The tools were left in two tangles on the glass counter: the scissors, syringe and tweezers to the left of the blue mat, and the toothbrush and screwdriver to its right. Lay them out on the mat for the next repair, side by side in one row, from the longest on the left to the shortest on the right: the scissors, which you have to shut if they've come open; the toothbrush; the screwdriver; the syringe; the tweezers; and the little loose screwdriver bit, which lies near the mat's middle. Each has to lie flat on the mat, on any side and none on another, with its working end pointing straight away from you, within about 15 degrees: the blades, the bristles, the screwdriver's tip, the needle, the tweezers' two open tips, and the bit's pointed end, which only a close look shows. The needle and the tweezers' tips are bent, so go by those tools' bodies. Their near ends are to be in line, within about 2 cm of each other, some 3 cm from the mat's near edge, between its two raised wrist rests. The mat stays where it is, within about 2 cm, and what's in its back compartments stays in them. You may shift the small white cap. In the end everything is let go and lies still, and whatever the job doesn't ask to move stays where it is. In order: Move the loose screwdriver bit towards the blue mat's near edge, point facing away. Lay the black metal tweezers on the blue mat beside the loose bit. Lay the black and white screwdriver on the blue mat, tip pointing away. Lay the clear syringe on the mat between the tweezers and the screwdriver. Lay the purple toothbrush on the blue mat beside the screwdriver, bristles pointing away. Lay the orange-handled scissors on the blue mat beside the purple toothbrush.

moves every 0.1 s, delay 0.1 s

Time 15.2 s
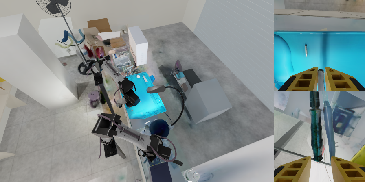C557 R517723271498600499564500423027 L487722357506600501467501594008

R500500503 L498526500502503502493
R500500503 L499524499501502501493
R500500503 L499523500500501502493
R499500503 L499523502500500503493
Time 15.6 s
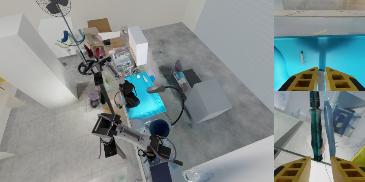C557 R517723271498600499564500423027 L487728357507600502470500595008

R500500503 L497525504500500504493
R499500502 L496527505501500504493
R499500502 L496522504501500504493
R499500502 L496517502500500504493
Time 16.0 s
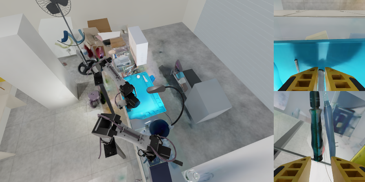C557 R517723271498600499564501423027 L487732358507600502470500595008

R500500502 L496516502500500504493
L496515502501500504493
L496515502501500504493
L497514502500500504493
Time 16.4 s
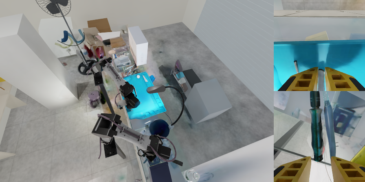C557 R517723271498600499565501424027 L487732358507600501470501595008

L496514502501500504493
L496514502501500504493
L497514502500500504493
L497514502500500504493
L496514502501500504493
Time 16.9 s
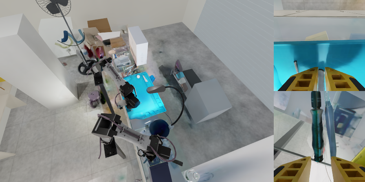C557 R517723271498600500565501424027 L487732358507600501470501595008

L496514502501500504493
L497514502500500504493
L497514502500500504493
L496514502501500504493
L496514502501500504493
L497514502500500504493
L497514502500500504493
L496514502501500504493
L496514502501500504493
L497514501500500504493
L497514502501500504493
L496514502501500504493
L497514501500500503493
L497514501500500503493
R498508503499497499500 L496514502501500504493
R496517506499494499500 L496513502501500504493
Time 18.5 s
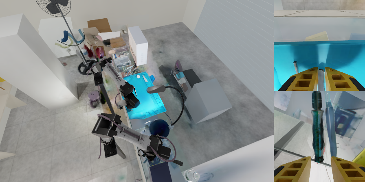C557 R517723271499600500565501424027 L487733358507600501470501595008

R495520507500494501500 L497513501501500504493
R496519506500495502500 L497513501501500504493
R499517505500496501500 L497513501500500503493
R498519505500497503500 L498513501500500503493
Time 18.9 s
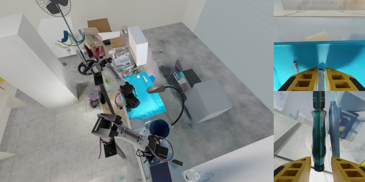C557 R517728272502600500567498426027 L487733358507600501470501595008

R496519503501500504500 L496513502501500504493
R495518500501502504500 L496513502501500504493
R494516501500502503500 L497513501501500504493
R495514502500501503500 L497513501500500503493
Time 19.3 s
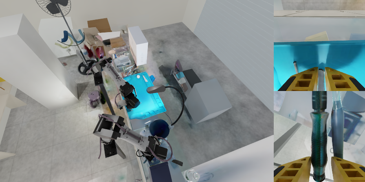C557 R517732272502600500567498426027 L487733358507600501470501595008

R495511502501501504500 L497513501500500503493
R497509502501501504500 L496513502501500504493
R498507501500501503500 L497513502501500504493
R498506501 L497513501501500504493
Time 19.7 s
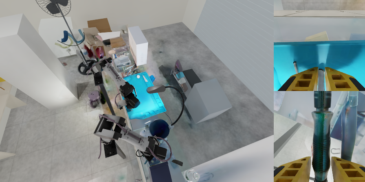C557 R516734272501600500567499426027 L487733358507600501470501595008

R498505501 L497513501500500503493
R498505501 L497513501500500503493
R498506501 L497513502501500504493
R498506501 L497513502501500504493
R498506501 L497513501500500504493
R497506501 L497513501500500503493
R497505501 L497513501501500504493
R498505501 L497513502501500504493
R498505501 L497513501500500503493
R498505501 L497513501500500503493
R498505501 L497513502501500504493
R498505501 L498506501501500504493
R498505501 L500500500501500504493
R498505501500501502473 L501500498500500503514
R498505501500501502473 L503501495498500501512
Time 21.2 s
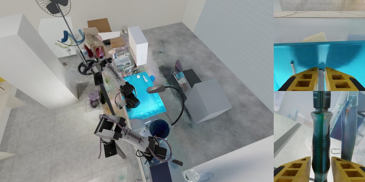C557 R516734272501600500567499426024 L487732359505600503470499595009

R498505501500500502481 L503502495498500501508
R498505501500500502481 L502503496
R498505500500500502481 L502503495
R498505500 L502503495
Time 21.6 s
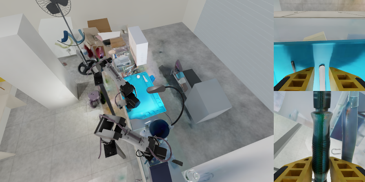C557 R516734272501600500567500426021 L487732359505600503470498595019

R509483497497499495490 L505486493495500498500
R520462493495498489490 L507469490492500495500
R519443502494500484490 L509451503491490492500
R518432512494501480490 L510434515490479488500
R494446534496504489490 L507438538492462488500
R474463552499506498490 L504452555494450490500
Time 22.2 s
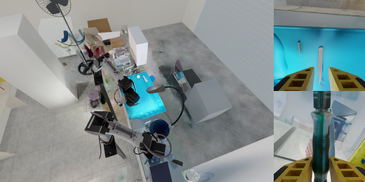C557 R518720274515599496566487426021 L488720362512599498460506592019

R464480561500510503490 L502472565496442493500
R462490562501513503490 L502483567497438493500
R463497561500515502490 L500488567499437493500
R463499561500517502490 L499490567500437493500
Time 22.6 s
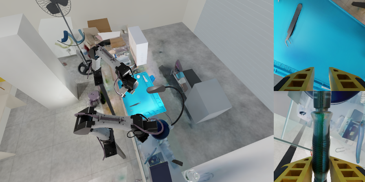C557 R507713296512599498566490426021 L488711384517598506419511557019

R467499564501519502490 L498490568501437493500
R471497566501520501490 L497490569502436493500
R473497569502521502490 L498490568502437492504
R475497573503521503490 L498490567503437492500
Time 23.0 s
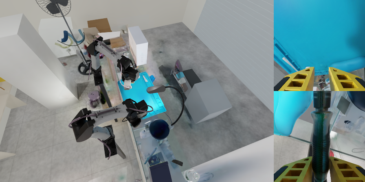C557 R495714320508600499562494421021 L487709407513597519401514498019

R483496578504521502490 L502490566503438492500
R488496582505520502490 L506490564504438492500
R492496582504519502490 L505490564505438493500
R492496582503518502490 L507490563505439493500
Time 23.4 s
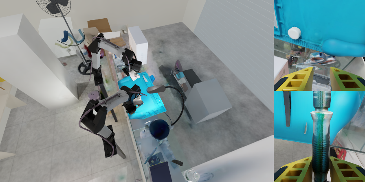C557 R488715344503600499551497414021 L486707430500596529422518440022

R492497581503516503490 L505494562505439495500
R491497580503515503490 L504496561504439497500
R492507573503513502490 L499509558505446498505
R493516568504511502490 L494521555507453499505
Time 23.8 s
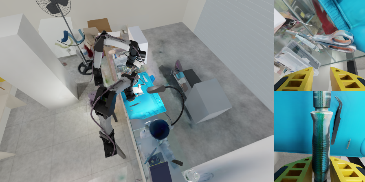C557 R487715371500600501540501408021 L485705452481594529473523407023

R491533538500508502490 L490535536504471500500
R490546516498505502490 L490543521502485501500
R490538502497503502490 L489541507499494502500
R491531496495501502490 L490536500497497503500
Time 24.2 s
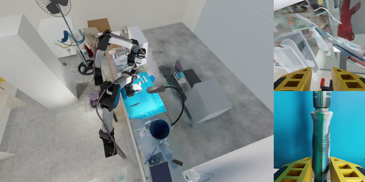C557 R485726383498600503533504406021 L482715465474593525502526404026

R498521496496501499490 L494523500498498502500
R505517496497502497490 L497513499
R504517494497502497490 L500507499
R502518493497501498490 L501507499
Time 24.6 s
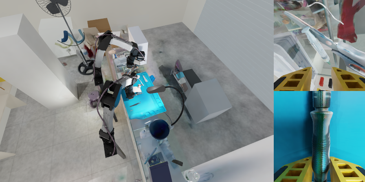C557 R485732382497600502531503405021 L480721465472593524503525403026

R501514494496500498490 L501507499
R501511495496500498490 L501506499
R501511495496500498490 L500506499
R501511495496500498490 L500506499
R501511495496500498490 L500506499
R501511495496500498490 L500506499
R501511495496500498490 L500506499
R501511495496500498490 L500506499
R501511495496500498490 L501506500
R501511495496500498490 L500505499
R501511495496500498490 L501505500
R501510495496500498490 L501505500
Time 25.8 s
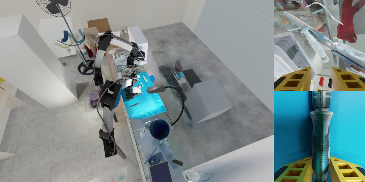C557 R485733382498600503531503405020 L480721465472593523503525403026

R501510495496500498490 L501505500
R501510495496500498490 L501504500
R501510495496500498490 L501504500
R501510495496500498490 L501504500
R501510495496500498490 L501504500
R501510495496501498490 L501504500
R502510495496501498490 L501504500
R502510495496501498490 L501502500
R502510495496500498490
R501510495496500498490
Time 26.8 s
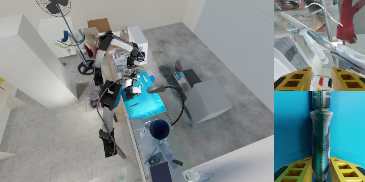C557 R485733382498600503531503405020 L480722465471593523503525403026

R501510495496500498490
R501510495496500498490 L497503505502497501500
R502510495496500498490 L493506511505495501500
R502510495496500498490 L492510508503497502500
R502510495496500498490 L492512504501499502500
R501510495496500498490 L496510501
R501510495496500498490 L497507501
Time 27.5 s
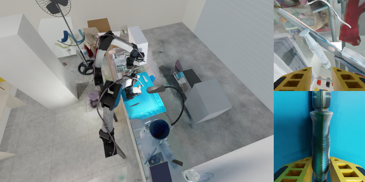C557 R485733382498600503531503405020 L479725466470593523506526404026

R501510495496500498490 L498504501
R502510495496500498490 L498502501
R502510494496500498490 L498502501
R502510494496500498490 L498502501
R502510494496500498490 L498501501
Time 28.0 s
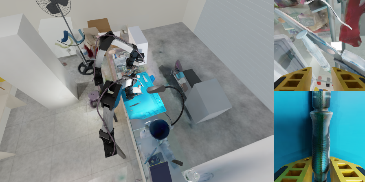C557 R485733382498600503531503405021 L478727466470593523506526404026

R502510494496500498490
R502510494496500498490
R502510494496500498490
R502510494496500498490
R502510494496500498490 L496506505502501501500
R502510494496500498490 L493511508503501501500
R502510494496500498490 L491514507501501502500
R502510494496500498490 L493514503499500501500
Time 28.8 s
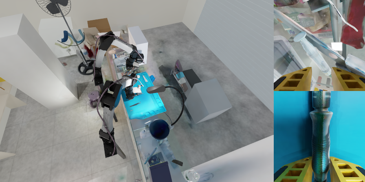C557 R485733382498600503531503405021 L477729467470592523507527404026

R502510494496500498490 L496510501
R502510494496500498490 L497509499
R502510494496500498490 L497509498
R502510495496500498490 L497508498
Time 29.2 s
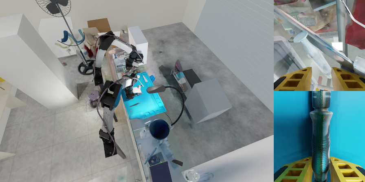C557 R485733382498600503531503405021 L476730468470592524506526404026

R502510494496500498490 L497508497
R502510495496500498490 L498508497
R502510495496500498490 L497508497
R502510495496500498490 L497508497
R502510494496500498490 L504495500500500499500
R502510495496500498490 L511483502500500496500
R502510494496500498490 L506484501498503492500
R502510494496500498490 L502486499495507487500
R502510494496500498490 L499484497492511483500
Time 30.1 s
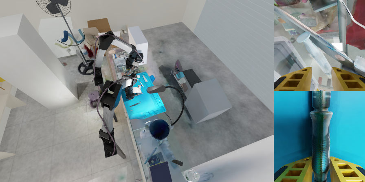C557 R485733382498600503531503405021 L477730469473593523506526404026

R502510494496500498490 L500480495491514481500
R502510494496500498490 L500491494490513487500
R502510494496500498490 L497505492491512494500
R502510494496500498490 L498510493493508498500
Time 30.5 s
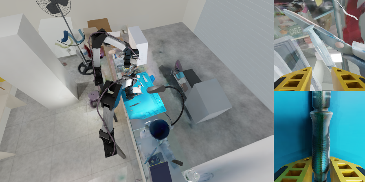C557 R485733382498600503531503405021 L476727469491598519500519402026

R502510494496500498490 L498506494495505499500
R502510494496500498490 L501501496497503499500
R502510494496500498490 L501500497498502499500
R502510494496500498490 L501499497
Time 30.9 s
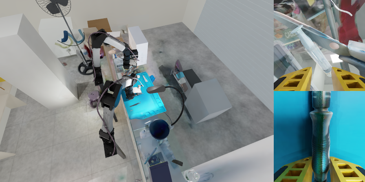C557 R485733382498600503531503405021 L475730468492598515495515401026

R502510494496500498490 L501499497
R502510494496500498490 L501499497
R502510494496500498490 L501499497
R502510494496500498490 L501499497
R502510494496500498490 L501498498
R502510494496500498490 L501498498
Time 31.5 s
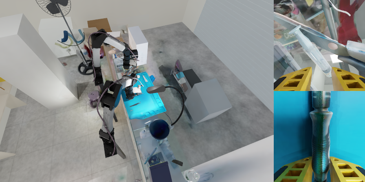C557 R485733382498600503531503405021 L475730468492599515495514401026

R502510494496500498490 L501498499
R502510494496500498490 L501498500
R502510494496500498490 L501498500
R502510494496500498490 L501498500
R502510494496500498490 L501498500
R502510494496500498490 L501498500
R502510494496500498490 L501498500
R502510494496500498490 L501498500
R502510494496500498490 L501498500
R502510494496500498490 L501498500
R502510494496500498490 L501498500
R502510494496500498490 L501498500
R502510494496500498490 L501498500
R502510494496500498490 L501498500
R502510494496500498490 L501498500
R502510494496500498490
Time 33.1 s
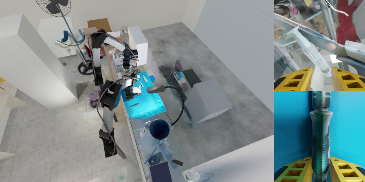C557 R485733382498600503531503405021 L475730468492599514495514401026

R502510494496500498490
R502510494496500498490
R502510494496500498490
R502510494496500498490 L500502500
R502510494496500498490 L500505500
R502510494496500498490 L500508500
R502510494496500498490 L499510500
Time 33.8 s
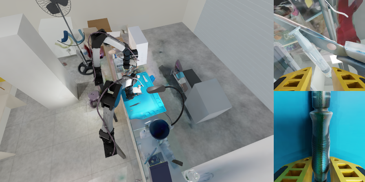C557 R485733382498600503531503405021 L476730468494599514495514401026

R502510494496500498490 L496511500
R502510494496500498490 L496510499
R502510494496500498490 L496509499
R502510494496500498490 L496508500
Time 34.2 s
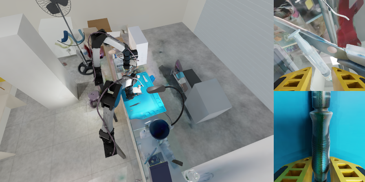C557 R485733382498600503531503405021 L476731468495599515495514401026

R502510494496500498490 L496508500
R502510494496500498490 L496508500
R502510494496500498490 L497508500
R502510494496500498490 L497508500
R502510494496500498490 L496507500
R502510494496500498490 L496507499
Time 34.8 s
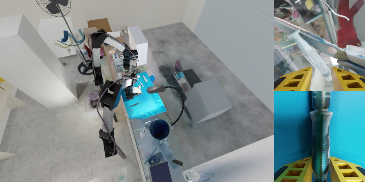C557 R485733382498600503531503405021 L476731468495599515495514401026

R502510494496500498490 L496507500
R502510494496500498490 L497507500
R502510494496500498490 L497507500
R502510494496500498490 L497507500
R502510494496500498490 L497507500
R502510494496500498490 L497507500
R502510494496500498490 L497507500
R502510494496500498490 L497506500
R502510494496500498490 L497504500
R502510494496500498490 L498503500
R502510494496500498490 L498503500
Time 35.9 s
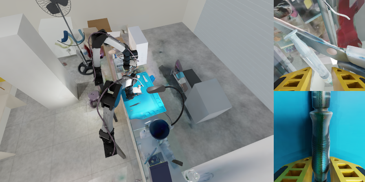C557 R485733382498600503531503405021 L476732468494599514494514401026

R502510494496500498490 L498503500
R502510494496500498490 L498503500
R502510494496500498490 L498503500
R502510494496500498490 L498503500
R502510494496500498490 L498503500
R502510494496500498490 L498503500
R502510494496500498490 L498502500
R502510494496500498490
R502510494496500498490
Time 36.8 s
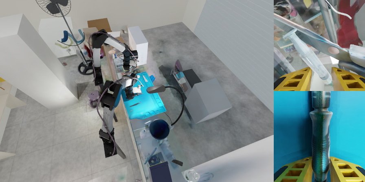C557 R485733382498600503531503405020 L475733468493599514494514401026

R502510494496500498490 L506497501502498499491
R502510494496500498490 L514493503504497497491
R501504497496500498490 L508497502503494498490
R501498500496500498490 L501501501502491500494
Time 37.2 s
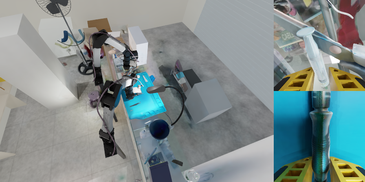C557 R485733382498600503531503405020 L475733468492599514496514401017

R502498500496500498514 L500501500502493500484
R503498502497500498514 L501500500502495500486
R503498502498500498512 L501500500501497500488
R502498501 L501500500501498500488
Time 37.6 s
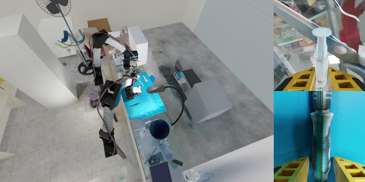C557 R485733382498600501531502405033 L475733468492599515501515401013

R502498501 L501500499501498500488
R502498501
R503482504503501497500 L507486498502498495490
R505466509508501495500 L512471497504498489490
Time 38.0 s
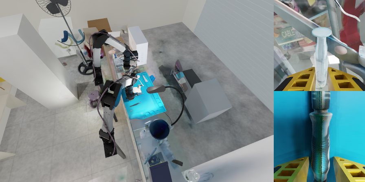C557 R485733381498600500531501405033 L475733468492599515502515401013

R496447504512497496500 L520449488504507484490
R486429497515494497500 L528429480504517480490
R489432472513492498500 L526434461502533487490
R493449448508491500500 L524444447500546494490
